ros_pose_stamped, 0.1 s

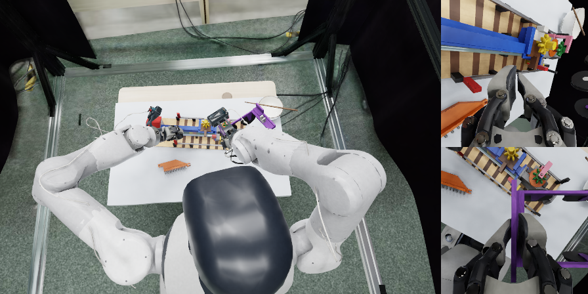R 397 -34 252, 47 25 -85, 52 -86 4, 6. L 486 153 118, 39 -63 -67, 12 -69 72, 0. Camera 9 16 1235, 33 -2 -94, -5 -100 0
right_pose: {position: {x: 0.3970, y: -0.0341, z: 0.2516}, orientation: {x: -0.925, y: -0.262, z: -0.270, w: 0.056}}
right_gripper: {position: 0.0063}
left_pose: {position: {x: 0.4857, y: 0.1525, z: 0.1181}, orientation: {x: 0.904, y: 0.134, z: 0.159, w: 0.373}}
left_gripper: {position: 0.0000}

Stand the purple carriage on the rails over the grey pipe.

right_pose: {position: {x: 0.4163, y: -0.0141, z: 0.2520}, orientation: {x: -0.931, y: -0.223, z: -0.286, w: 0.042}}
right_gripper: {position: 0.0000}
left_pose: {position: {x: 0.4859, y: 0.1527, z: 0.1182}, orientation: {x: 0.904, y: 0.134, z: 0.159, w: 0.373}}
